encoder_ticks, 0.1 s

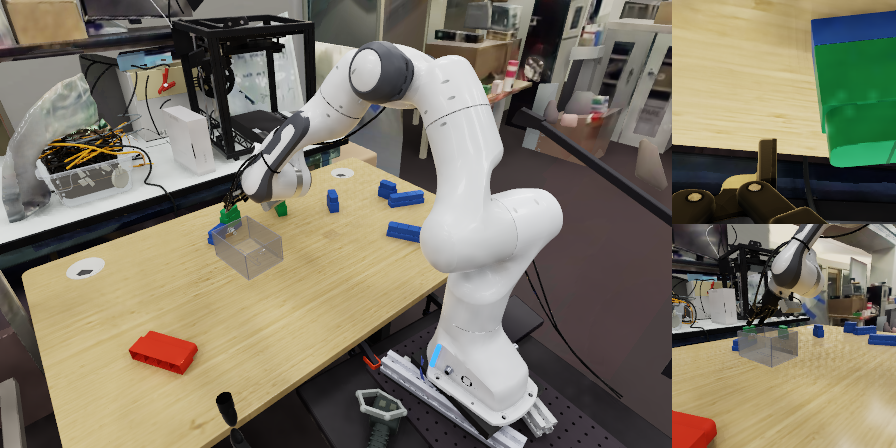R joints -10 40 26 -113 1 189 -20, 731 203 88, 57 32 -76, -42 90 6, 71. Camera -309 514 693, 70 -46 -55, -55 -84 0
1937,2502,2345,766,2064,4194,1817,71

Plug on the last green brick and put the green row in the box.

1995,2386,2221,826,2104,3849,1988,53
